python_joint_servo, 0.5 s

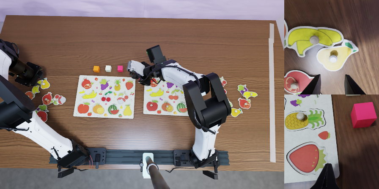R joints 24 122 74 -17 -36 -50, 376 35 36, 7 69 -72, 99 -12 -1, 0. L joints 34 126 99 -63 -1 -34, 340 490 53, -1 0 -100, 93 -37 -1, 29. Camera 60 0 795, 29 -1 -96, 1 -100 1
right.servo_j([0.418, 2.125, 1.298, -0.289, -0.636, -0.865])
right.gripper.move(0.000)
left.servo_j([0.590, 2.195, 1.720, -1.107, -0.018, -0.586])
left.gripper.move(0.029)

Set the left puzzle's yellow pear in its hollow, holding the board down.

right.servo_j([0.400, 2.192, 1.269, -0.204, -0.642, -0.883])
left.servo_j([0.594, 2.242, 1.673, -1.006, -0.029, -0.415])
left.gripper.move(0.028)
